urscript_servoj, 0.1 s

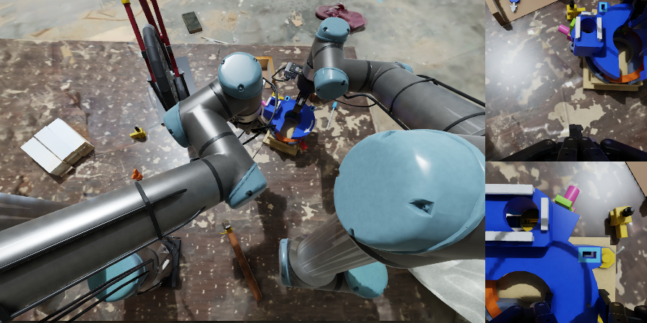R joints 84 -75 105 -119 -90 110, 560 -226 129, 0 0 -100, 90 -43 0, 51. L joints 32 -93 114 -122 -83 -213, 402 -23 219, 20 -10 -97, -41 -91 1, 0. Camera 82 12 780, 36 -3 -93, -1 -100 2
servoj([1.4718, -1.3142, 1.8252, -2.0787, -1.5664, 1.9166]) # right
rq_move(107) # right
servoj([0.5592, -1.6269, 1.9978, -2.1376, -1.4465, -3.7246]) # left
rq_move(255) # left

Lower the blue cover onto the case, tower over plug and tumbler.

servoj([1.4719, -1.3083, 1.8272, -2.0860, -1.5662, 1.9164]) # right
rq_move(222) # right
rq_move(254) # left
